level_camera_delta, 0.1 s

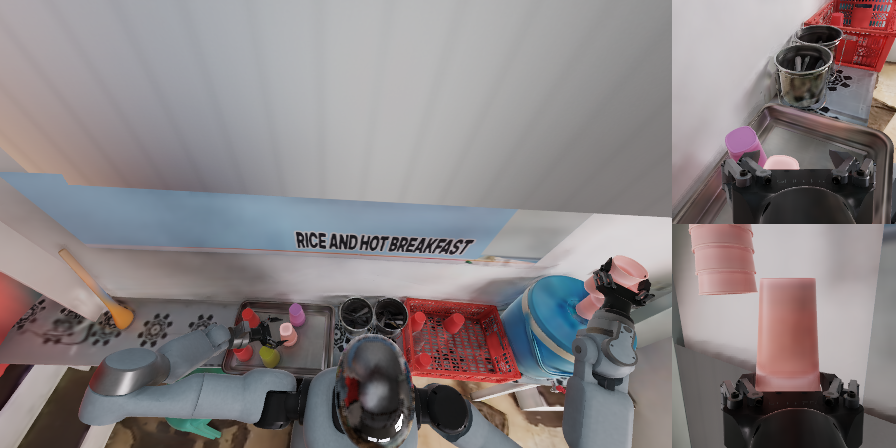R 846 606 375, 63 -15 76, -77 -1 64, 77. L -188 1125 359, 70 63 33, 38 6 -92, 88. Camera 1312, 2 76 65, 100 -3 0

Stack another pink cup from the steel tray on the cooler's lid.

R522484494500503496459 L477508501496497503501
